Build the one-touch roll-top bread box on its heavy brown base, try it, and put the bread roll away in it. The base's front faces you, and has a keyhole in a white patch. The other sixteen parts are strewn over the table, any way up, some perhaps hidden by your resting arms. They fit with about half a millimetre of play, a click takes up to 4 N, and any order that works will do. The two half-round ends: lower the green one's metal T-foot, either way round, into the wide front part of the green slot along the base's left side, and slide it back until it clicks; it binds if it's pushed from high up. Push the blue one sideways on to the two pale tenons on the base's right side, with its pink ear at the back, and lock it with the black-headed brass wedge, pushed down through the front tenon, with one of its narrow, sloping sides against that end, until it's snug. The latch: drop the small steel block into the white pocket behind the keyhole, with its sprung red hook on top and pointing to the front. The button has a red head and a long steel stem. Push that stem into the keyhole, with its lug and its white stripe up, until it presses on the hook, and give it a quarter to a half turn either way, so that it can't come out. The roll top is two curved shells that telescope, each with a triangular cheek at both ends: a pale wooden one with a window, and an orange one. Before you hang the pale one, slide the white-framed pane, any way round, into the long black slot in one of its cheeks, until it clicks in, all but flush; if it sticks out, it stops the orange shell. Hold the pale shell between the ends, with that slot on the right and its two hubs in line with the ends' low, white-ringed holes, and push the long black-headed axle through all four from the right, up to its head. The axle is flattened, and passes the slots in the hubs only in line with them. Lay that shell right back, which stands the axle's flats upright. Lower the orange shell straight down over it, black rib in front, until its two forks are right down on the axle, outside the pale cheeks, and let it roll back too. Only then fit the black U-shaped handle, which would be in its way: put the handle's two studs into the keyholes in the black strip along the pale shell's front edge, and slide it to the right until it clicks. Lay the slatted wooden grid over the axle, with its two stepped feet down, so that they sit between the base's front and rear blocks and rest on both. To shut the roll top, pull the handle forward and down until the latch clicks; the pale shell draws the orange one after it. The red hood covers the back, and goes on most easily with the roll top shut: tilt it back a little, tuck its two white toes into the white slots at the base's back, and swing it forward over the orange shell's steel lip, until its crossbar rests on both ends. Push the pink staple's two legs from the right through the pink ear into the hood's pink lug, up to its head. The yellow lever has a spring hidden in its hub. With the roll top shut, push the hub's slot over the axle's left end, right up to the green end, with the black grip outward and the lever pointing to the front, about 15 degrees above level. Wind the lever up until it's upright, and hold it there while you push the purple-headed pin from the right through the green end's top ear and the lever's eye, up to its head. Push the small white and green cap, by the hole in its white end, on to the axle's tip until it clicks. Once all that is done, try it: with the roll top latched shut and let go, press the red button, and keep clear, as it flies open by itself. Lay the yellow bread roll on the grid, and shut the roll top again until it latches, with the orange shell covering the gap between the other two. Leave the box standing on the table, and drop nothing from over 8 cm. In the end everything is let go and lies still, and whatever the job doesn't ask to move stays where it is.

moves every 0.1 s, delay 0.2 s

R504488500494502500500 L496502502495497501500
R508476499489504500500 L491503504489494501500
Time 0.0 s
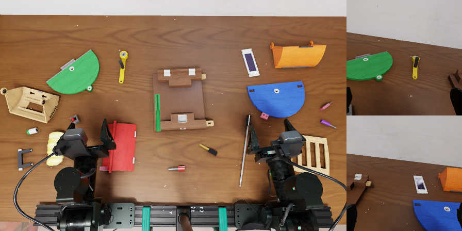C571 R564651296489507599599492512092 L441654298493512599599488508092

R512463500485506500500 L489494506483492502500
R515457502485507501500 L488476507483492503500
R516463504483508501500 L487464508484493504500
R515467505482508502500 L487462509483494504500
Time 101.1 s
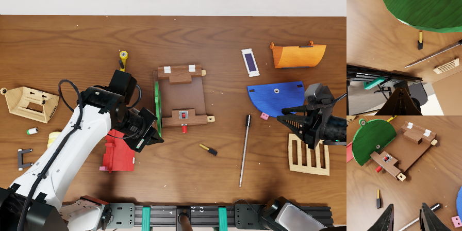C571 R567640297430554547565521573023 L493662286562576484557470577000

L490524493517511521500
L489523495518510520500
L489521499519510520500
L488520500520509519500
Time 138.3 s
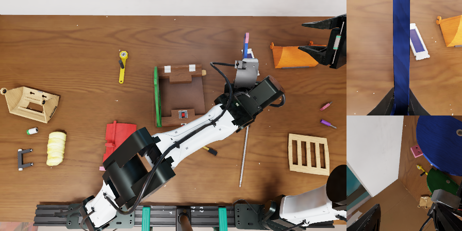C571 R576613336443557558511576436048 L553662331522564574597482486008

R525510474509502471500 L494524483485492506493
R526511473508502471500 L490522483485491507493
R526512472507502471500 L486518485487491506493
R526513471506503470500 L485516489490491505493
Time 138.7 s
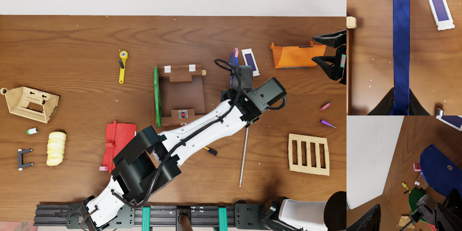C571 R583615329459563566530578445048 L548670324509580559600493495008

R526514471505503470500 L484512495494493503493
R525514470504503470500 L483509499498495502493
R526516469502504470500 L487507501499497502493
R526517468501504470500 L488504502500497502493
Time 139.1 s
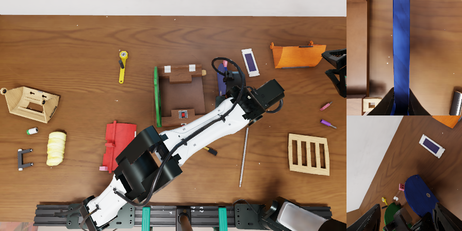C571 R590618321477566572549571450048 L543673319500587550600498503008

R526518468500504470500 L492498504
R526519467500505470500 L492498504
R526520466498505470500 L492498504
R525521465497506471500 L492498504
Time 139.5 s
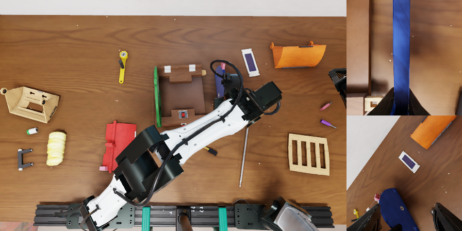C571 R595622313494566574564560452048 L542675318499587549600500503008

R525522465496506471500 L493498504
R525524465495507471500 L495498503
R524525465494507472500 L497498501
R523524468494507475500 L498498500
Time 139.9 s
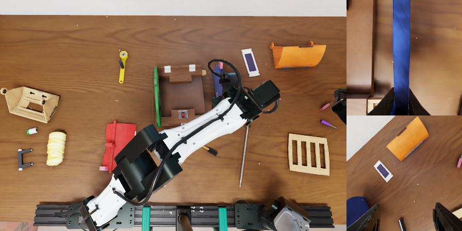C571 R602628303517564575578538450048 L540675319498587549600500505008

R520520473494507479500 L499498500
R516519478494506483500
R513518481494506487500 L500498501
R512517483495506489500 L500498501
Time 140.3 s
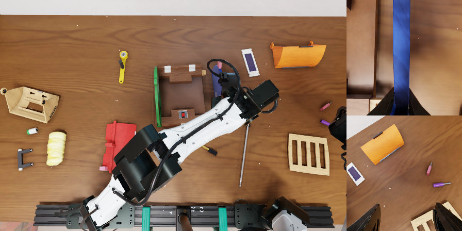C571 R607633295534560572582518446048 L539675319497587549600500505008

R511515485496505491500
R509514487497505492500
R508513488497505493500
R508512488498505493500
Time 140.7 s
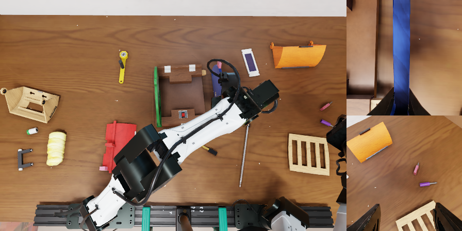C571 R609637291542559570582509444048 L539675319497587549600500506008

R508512489497505493500
R507511489498505494500
R506509491498504496500
R505507493499504497500
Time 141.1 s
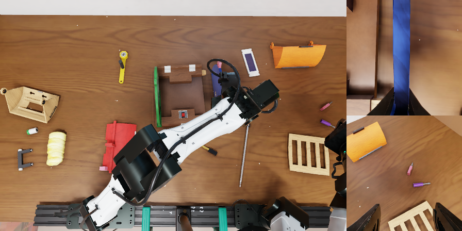C571 R610639289546557569582504443048 L539675319497587549600500506008

R504506494499504498500
R504506494499503498500
R504506494499503498500
R503505496499503498500
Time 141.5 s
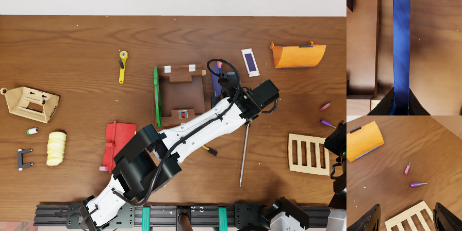C571 R610639288547556568581502442048 L539674319497587549600500506008

R502503497
R501501499
hold
hold
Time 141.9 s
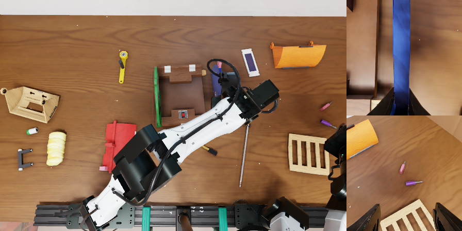C571 R612641287550556566580500439048 L539674319497587549600500506008

hold
R498500501
hold
hold
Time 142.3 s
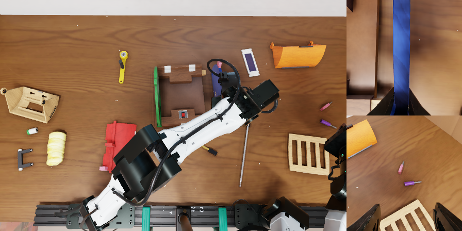C571 R612640287551556565579499439048 L539674319497587549600500506008

hold
R488507509500495502500
R477514517500490504500
R481513514500491504500
R482518514499489505500
R479523517499486507500
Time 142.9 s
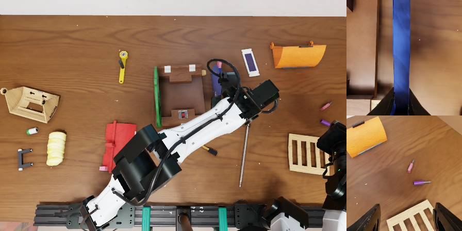C571 R607643290545557569584500445048 L539674319497587549600500506008

R479523516499486507500
R475526516499483508500
R472526517500480507500
R476522513499483506500
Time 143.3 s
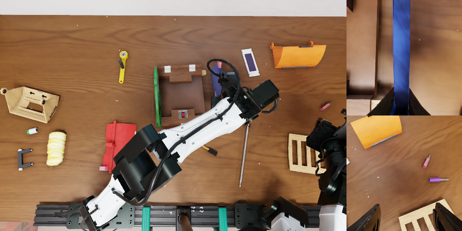C571 R603649294535559573588505454048 L539674319497587549600500506008

R472525511499481507500
R469525512501479507500
R474521509501482506500
R471522506501481507500
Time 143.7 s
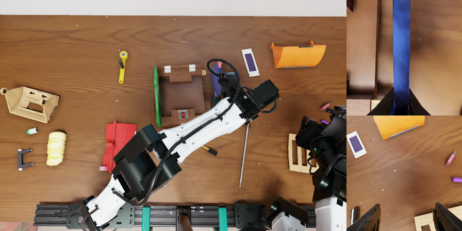C571 R596656298520560577594510468048 L539674319497587549600500506008

R471519506502481507500
R472519505501482507500
R473517504501484506500
R475513503502486505500
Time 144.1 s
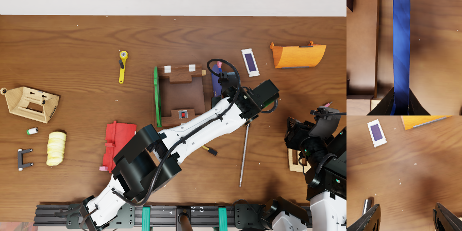C571 R590664301504560580597517483048 L539674319497587549600500506008

R478512502502489505500
R481511501501491504500
R484509501500492504500
R487507500500493503500
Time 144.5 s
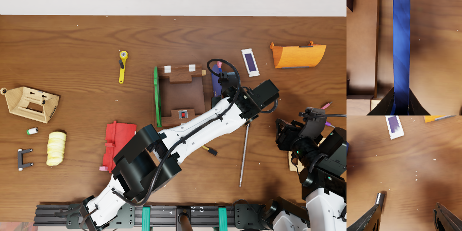C571 R584668302493558581598521494048 L539674319497587549600500506008

R488507501501494503500
R487507500501494503500
R487507500500494503500
R490505500500495503500
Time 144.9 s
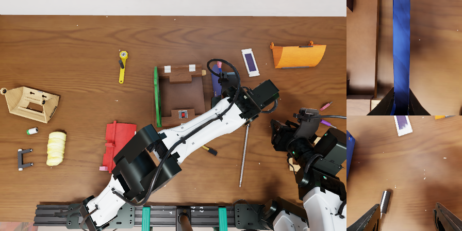C571 R581671302488557581598522498048 L539674319497587549600500506008

R493503500500496503500
R494502499500497503500
R495501500500497502500
R495500500500497502500
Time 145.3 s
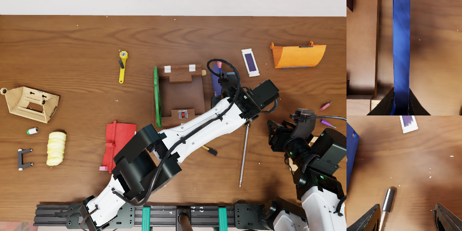C571 R579672302486557581597523501048 L539674319497587549600500506008

R496500500500497502500
R497500500
R498499500
hold
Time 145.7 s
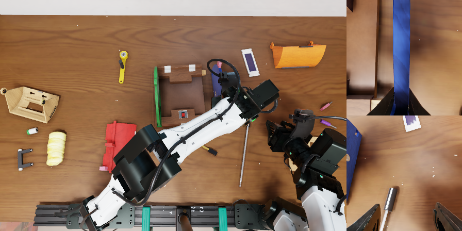C571 R578673302483557580597525502048 L539674319497587549600500506008

hold
hold
hold
hold
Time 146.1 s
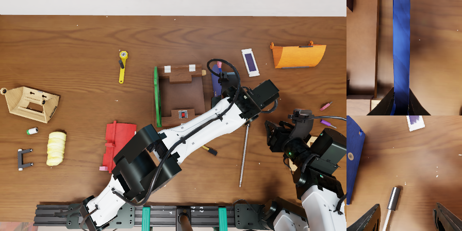C571 R577673302482557580597525504048 L539674319497587549600500506008

L499499501
L497499501501501500493
R501499501 L494499501
R501499501 L490499500
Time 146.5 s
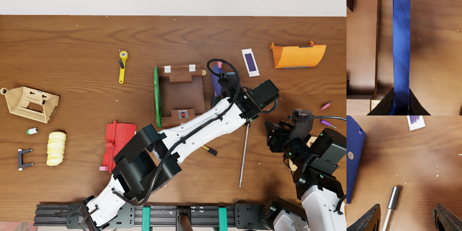C571 R577673302481557580597525504048 L539674319497587550600500506008

R501499501 L488499500
R501498501 L490500502
R501499501 L492501502
R501499501 L495501502
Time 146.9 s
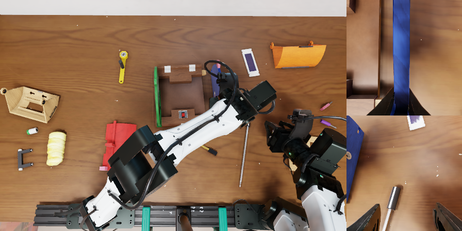C571 R577673302481557580597525504048 L538674319498586550600499504008

L496502501
R501499501 L496501501
R501499501 L496501502
R501499501 L497501501
R501499501 L498500501
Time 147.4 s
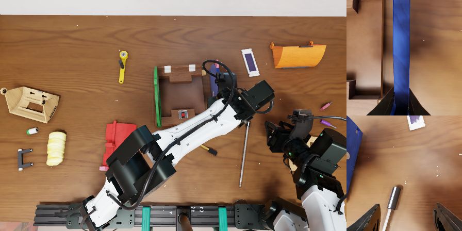C571 R577673302481557580597525504048 L537674319498586550600500504008

R501499501
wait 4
L498500500
L496500500
L494500500
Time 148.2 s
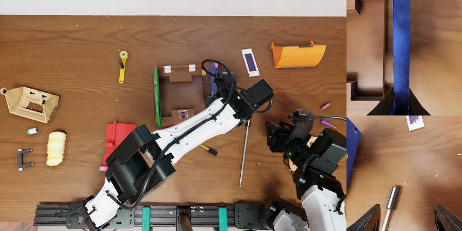C571 R577673302482557580597525504048 L536674319498586550600500505008

L495500500
L497500500
hold
hold
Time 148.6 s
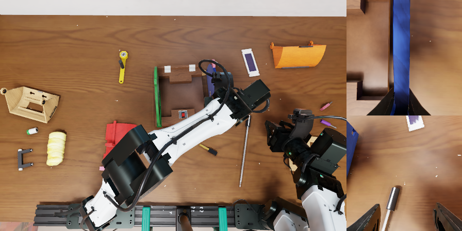C571 R578673302482557580597525504048 L534674319497586550600500505008

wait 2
L498501500
L495501500
L492501500
L491501500
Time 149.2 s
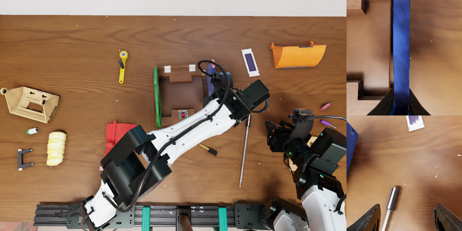C571 R578673302482557580597525504048 L534674319497586550600500505008

L491501500
L491501500
L491501500
L489502500
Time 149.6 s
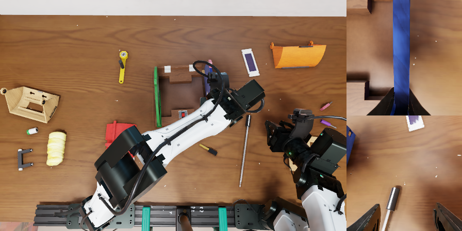C571 R578673302482557580597525504048 L531674319498586550600499505008

L491501500
L495501500
L498502500
L498501500
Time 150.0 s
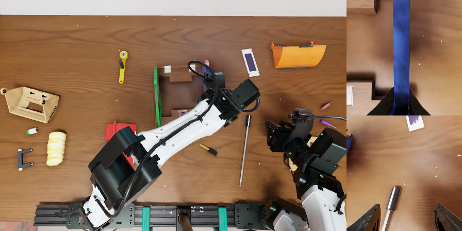C571 R578673302482557580597525504048 L529674319499587550600499505008

L498501500
L498501500
L498502500
L498501500
L498501500
L498501500
L498501500
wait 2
L499501500500500501531
L499501500500500501531
L500501500500500501521
L502502498
L503502498
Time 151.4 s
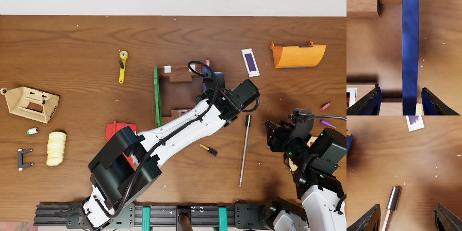C571 R578673302482557580597525504048 L528674320497586551600501505038

L503502498
L503502498
L503502498
L503502498
L503502498
L503502498
L502502499
L502501499
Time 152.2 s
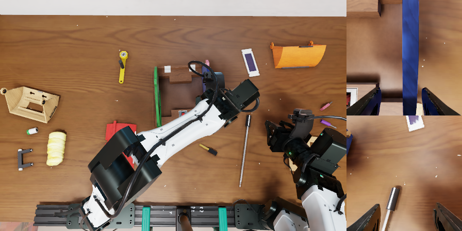C571 R578673302482557580597525504048 L528674320497586551600501505038

hold
hold
R491499492499494497500 L502495496
R482498485498489495500 L502489492
R473500483499482492500 L503477489
